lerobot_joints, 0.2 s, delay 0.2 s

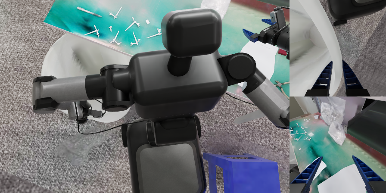R joints 62 -47 -70 -129 57 -59 45, 233 -424 227, 74 29 -60, 35 -94 -3, 102. L joints -8 85 -88 -99 10 17 109, 10 463 -205, -4 2 -100, -98 19 4, 29. Camera -244 145 1175, 23 -3 -97, -14 -99 0
{"right_j1.pos": 62.3, "right_j2.pos": -47.1, "right_j3.pos": -69.5, "right_j4.pos": -128.6, "right_j5.pos": 56.7, "right_j6.pos": -58.6, "right_j7.pos": 44.8, "right_grip.pos": 100, "left_j1.pos": -7.8, "left_j2.pos": 85.3, "left_j3.pos": -87.8, "left_j4.pos": -99.1, "left_j5.pos": 9.8, "left_j6.pos": 17.0, "left_j7.pos": 109.4, "left_grip.pos": 29}

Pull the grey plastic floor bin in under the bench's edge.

{"right_j1.pos": 62.3, "right_j2.pos": -47.1, "right_j3.pos": -69.5, "right_j4.pos": -128.6, "right_j5.pos": 56.7, "right_j6.pos": -58.6, "right_j7.pos": 44.8, "right_grip.pos": 100, "left_j1.pos": -3.0, "left_j2.pos": 80.4, "left_j3.pos": -81.3, "left_j4.pos": -112.2, "left_j5.pos": 7.4, "left_j6.pos": 33.7, "left_j7.pos": 99.5, "left_grip.pos": 17}
